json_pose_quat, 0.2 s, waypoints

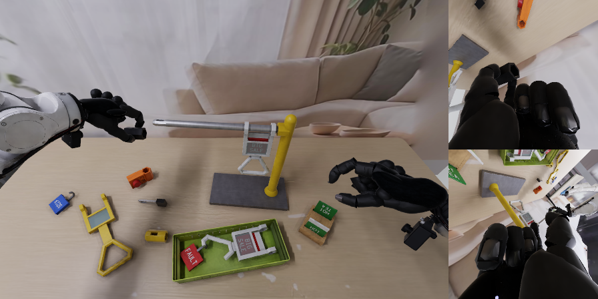R 395 -232 270, -1 97 -26, -100 -1 0, 25, tips -12 -134 200, 8 -165 202, -4 -123 119, -5 -129 104, 21 -117 96. L 583 238 255, -3 -50 -87, 100 -9 2, 27, tips -16 138 204, 4 168 192, -4 127 108, 4 136 94, 15 128 80. Camera 162 -9 622, 70 1 -72, 0 -100 -1
{"right": {"position": [0.395, -0.232, 0.270], "rotation": [0.428, -0.565, 0.558, 0.431], "gripper": 0.025, "thumb": [-0.012, -0.134, 0.200], "index": [0.008, -0.165, 0.202], "middle": [-0.004, -0.123, 0.119], "ring": [-0.005, -0.129, 0.104], "little": [0.021, -0.117, 0.096]}, "left": {"position": [0.583, 0.238, 0.255], "rotation": [0.180, 0.713, 0.652, -0.185], "gripper": 0.027, "thumb": [-0.016, 0.138, 0.204], "index": [0.004, 0.168, 0.192], "middle": [-0.004, 0.127, 0.108], "ring": [0.004, 0.136, 0.094], "little": [0.015, 0.128, 0.080]}}

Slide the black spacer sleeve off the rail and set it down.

{"right": {"gripper": 0.024, "thumb": [-0.012, -0.133, 0.201]}, "left": {"position": [0.556, 0.225, 0.188], "rotation": [0.179, 0.714, 0.649, -0.190], "gripper": 0.000, "thumb": [-0.017, 0.138, 0.204], "index": [0.004, 0.169, 0.193]}}
